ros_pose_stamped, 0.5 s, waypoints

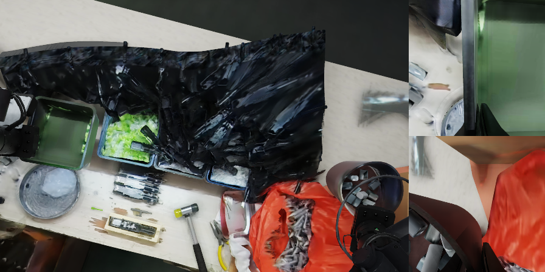R 443 -580 217, 49 -40 -77, -87 -16 -47, 13. L 459 194 130, 25 -10 -96, 10 -99 13, 3. Camera 348 -131 890, 27 -8 -96, 19 -97 13
right_pose: {position: {x: 0.4429, y: -0.5802, z: 0.2167}, orientation: {x: -0.683, y: 0.648, z: -0.336, w: 0.028}}
right_gripper: {position: 0.0135}
left_pose: {position: {x: 0.4593, y: 0.1944, z: 0.1296}, orientation: {x: 0.989, y: 0.056, z: 0.121, w: 0.059}}
left_gripper: {position: 0.0031}

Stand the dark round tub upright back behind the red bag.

right_pose: {position: {x: 0.4441, y: -0.5805, z: 0.2189}, orientation: {x: -0.682, y: 0.648, z: -0.337, w: 0.031}}
right_gripper: {position: 0.0081}
left_pose: {position: {x: 0.4595, y: 0.1977, z: 0.1316}, orientation: {x: 0.989, y: 0.060, z: 0.123, w: 0.049}}
left_gripper: {position: 0.0000}
